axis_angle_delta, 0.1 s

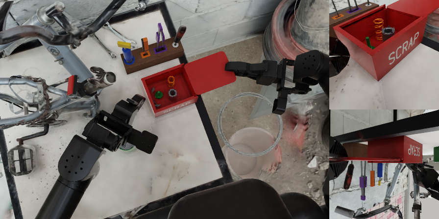R 447 -264 60, 48 88 -1, 1 1 100, 4. L 443 36 43, 47 -52 -71, -47 53 -70, 0. Camera 160 53 1041, 22 -8 -97, -33 -94 0

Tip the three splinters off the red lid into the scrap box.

right position: -0.1 1.3 0.0; rotation: 0.83 -0.51 0.21 0.2; gripper: 0.0
left position: 0.0 -0.8 -0.3; rotation: 0.00 0.56 0.83 0.2
